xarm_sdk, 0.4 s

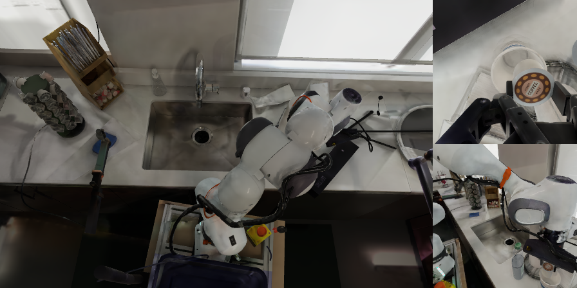R 451 -364 181, 4 1 -100, -46 89 -1, 49. Camera -188 -7 1278, 43 6 -90, 18 -98 2
arm.set_servo_cartesian([451.3, -364.4, 181.0, -179.4, 2.4, -152.7])
arm.set_gripper_position(475)

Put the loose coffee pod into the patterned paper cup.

arm.set_servo_cartesian([462.2, -369.4, 176.0, -180.1, 4.0, -150.9])
arm.set_gripper_position(94)
